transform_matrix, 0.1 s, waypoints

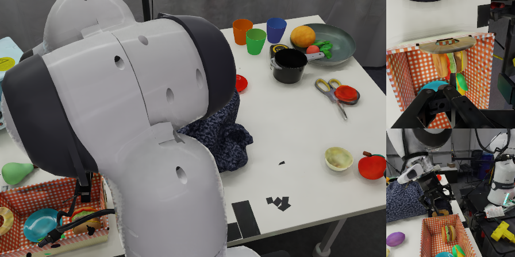R 384 148 165, -36 18 -92, -93 5 37, 57. Camera -175 33 965, 64 -17 -75, -25 -97 0
matrix: -0.112 -0.927 -0.357 0.384 -0.982 0.050 0.180 0.148 -0.149 0.371 -0.917 0.165; gripper: 0.057

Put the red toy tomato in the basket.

matrix: -0.177 -0.935 -0.308 0.385 -0.980 0.140 0.139 0.098 -0.086 0.326 -0.941 0.175; gripper: 0.062
